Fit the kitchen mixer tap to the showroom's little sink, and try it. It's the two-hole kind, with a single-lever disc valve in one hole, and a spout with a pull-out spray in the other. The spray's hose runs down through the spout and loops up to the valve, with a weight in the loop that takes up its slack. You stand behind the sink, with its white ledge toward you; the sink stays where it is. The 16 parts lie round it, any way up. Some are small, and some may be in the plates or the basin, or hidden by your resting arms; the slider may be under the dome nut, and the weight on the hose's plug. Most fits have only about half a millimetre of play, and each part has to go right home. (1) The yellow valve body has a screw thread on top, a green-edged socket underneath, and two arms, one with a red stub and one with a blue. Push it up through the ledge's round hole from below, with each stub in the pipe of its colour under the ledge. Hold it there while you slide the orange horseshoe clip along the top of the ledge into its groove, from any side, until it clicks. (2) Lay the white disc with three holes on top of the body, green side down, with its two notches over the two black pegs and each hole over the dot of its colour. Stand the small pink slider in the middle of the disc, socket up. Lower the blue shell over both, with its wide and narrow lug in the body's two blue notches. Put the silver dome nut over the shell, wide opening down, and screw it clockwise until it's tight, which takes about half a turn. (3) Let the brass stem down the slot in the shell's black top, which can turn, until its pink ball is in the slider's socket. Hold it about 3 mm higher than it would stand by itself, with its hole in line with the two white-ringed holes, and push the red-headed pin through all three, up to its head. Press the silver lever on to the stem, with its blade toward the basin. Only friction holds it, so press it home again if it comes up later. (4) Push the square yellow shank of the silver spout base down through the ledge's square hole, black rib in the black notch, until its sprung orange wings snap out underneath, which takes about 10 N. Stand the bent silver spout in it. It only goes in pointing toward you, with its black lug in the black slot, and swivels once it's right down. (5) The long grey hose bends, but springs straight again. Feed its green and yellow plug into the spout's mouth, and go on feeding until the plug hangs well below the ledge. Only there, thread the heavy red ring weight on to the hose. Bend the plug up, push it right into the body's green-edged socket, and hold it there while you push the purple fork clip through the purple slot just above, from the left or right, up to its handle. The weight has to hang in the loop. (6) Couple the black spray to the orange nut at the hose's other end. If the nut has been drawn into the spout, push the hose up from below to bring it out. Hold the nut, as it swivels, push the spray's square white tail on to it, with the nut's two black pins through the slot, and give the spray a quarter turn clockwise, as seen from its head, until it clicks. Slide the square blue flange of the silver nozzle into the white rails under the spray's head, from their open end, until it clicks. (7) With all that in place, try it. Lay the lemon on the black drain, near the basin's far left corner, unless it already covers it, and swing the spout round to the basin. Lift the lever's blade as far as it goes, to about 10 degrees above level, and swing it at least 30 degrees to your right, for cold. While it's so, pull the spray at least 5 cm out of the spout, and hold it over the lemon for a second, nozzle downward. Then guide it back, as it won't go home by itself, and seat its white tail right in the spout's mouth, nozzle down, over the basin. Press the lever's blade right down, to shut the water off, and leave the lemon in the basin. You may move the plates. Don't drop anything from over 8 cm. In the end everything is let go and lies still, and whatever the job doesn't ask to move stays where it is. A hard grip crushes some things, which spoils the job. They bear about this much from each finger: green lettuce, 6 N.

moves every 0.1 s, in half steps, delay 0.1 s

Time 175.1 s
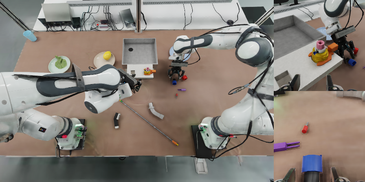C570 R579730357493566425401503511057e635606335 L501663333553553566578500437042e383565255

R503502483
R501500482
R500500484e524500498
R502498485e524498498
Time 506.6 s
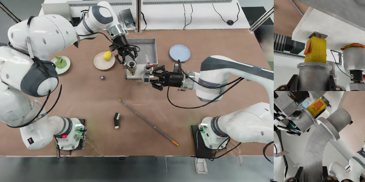C570 R509638320403518518502576436031e641569234 L493651344542551425586503551049e407580297

L503506502
L502504504
L501504503
L500502504
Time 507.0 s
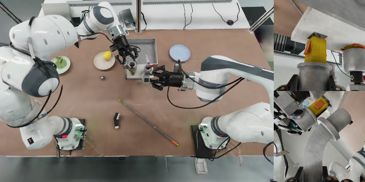C570 R509637320403518518502577436031e641569234 L493652344541552425586504550049e408581297

hold
hold
hold
hold
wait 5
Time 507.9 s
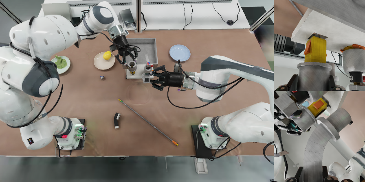C570 R509638320403518518502576436031e641569234 L493652345542552425586504551049e408581297

L502504501
L502506501
L502504501
hold
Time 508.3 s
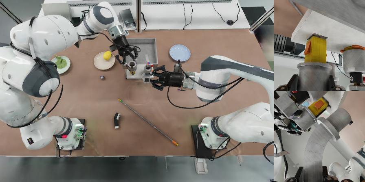C570 R509638320403518518502576436031e641569234 L493652344541552425586504550049e408581297

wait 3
L502502501
L502504501
L502504501
L503504499
hold
hold
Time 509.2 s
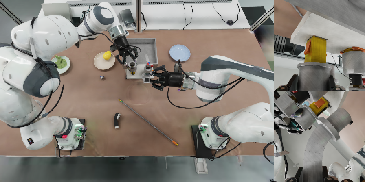C570 R509638320403518518502577436031e641569234 L493653345541552425586504551049e408581297

hold
hold
L502502501
L503506499
L503504499
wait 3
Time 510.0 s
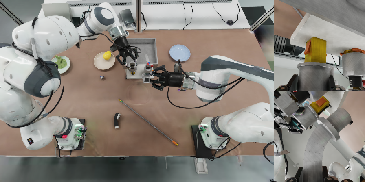C570 R509638320403518518502576436031e641569234 L493654345541552425586504551049e409581297

hold
L501502498
L503504499
L503504499
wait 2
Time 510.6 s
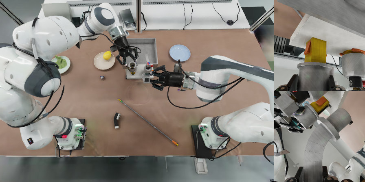C570 R509638320403518518502576436031e641569234 L493654345541553426586504550049e409581297

hold
hold
L501502498
L501504498497498498490
L501504498
L501504498
L501504498
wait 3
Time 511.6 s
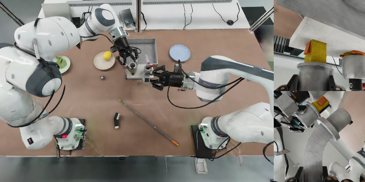C570 R509638320403518518502576436031e641569234 L493655345541552425586504551049e409582298

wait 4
L501500498
L501504498
L499508497
L499510497
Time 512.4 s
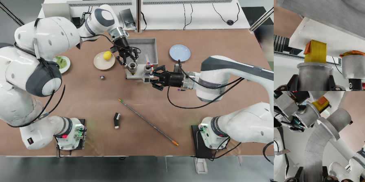C570 R509638320403518518502576436031e641569234 L493655345542551425586504551049e409582298

L498514499
L498516499
L498520499
L498522499
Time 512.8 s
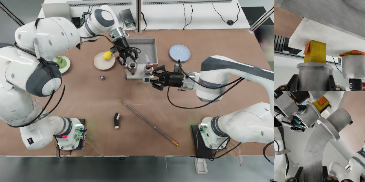C570 R509638320403518518502576436031e641569234 L493656345543550425586503551049e409582298

L498524499
L498526499
L498528499
L498528499
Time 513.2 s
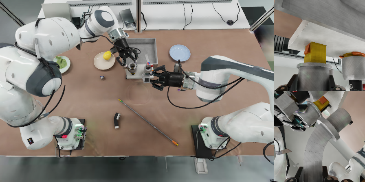C570 R509638320403518518502576436031e641569234 L493656345543550425586503551049e409582298

L497530498
L497530498
L497530498
L497530498
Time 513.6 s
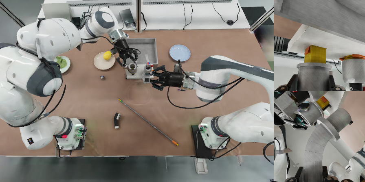C570 R509638320403518518502576436031e641569234 L493658345543550425586502551049e409582298

L497530498
L497532498
L495534497
L494534499
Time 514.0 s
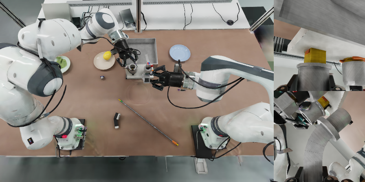C570 R509638320403518518502576436031e641569234 L493659345544550425586502551049e410582298

L494534499
L494534499501502505490
L494534499501502505490
L494536499501502505490
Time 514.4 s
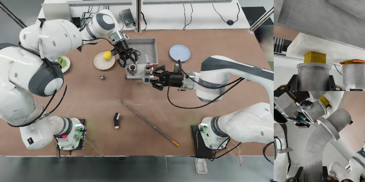C570 R509638320403518518502576436031e641569234 L493660345544550425586502551049e410583298

L494538499501502505490
L492538498501502505490
L492534498501502505490
L492530498
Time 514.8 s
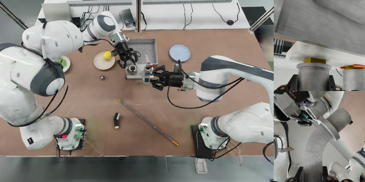C570 R509638320403518518502576436031e641569234 L493663345544550425586502551049e411583299

L492526498
L492526498
L492526498
L490526497
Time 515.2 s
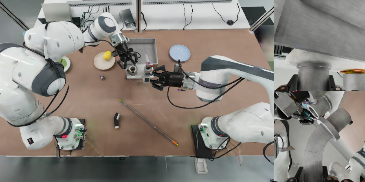C570 R509638320403518518502576436031e641569234 L493665345544550425586502551049e411584299

L490528497501502505490
L490532497501502505490
L490534497501502505490
L490538497501502505490
L490542497501502505490
L489544496501502505490
L489548496503502507490
L489552496503502507490
L489552496503504507490
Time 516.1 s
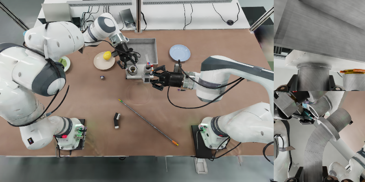C570 R509638320403518518502576436031e641569234 L493665345544549425586502552049e411584299

L489552496503504507490
L489552496503504507490
L489552496503504507490
L489552496503504507490
L489552496503504507490
L489552496503504507490
L489552496503504507490
L489554496502502504490
L489556496502502501490
L486558496502502497490
L486560496500502496490
L486560496
L486560496
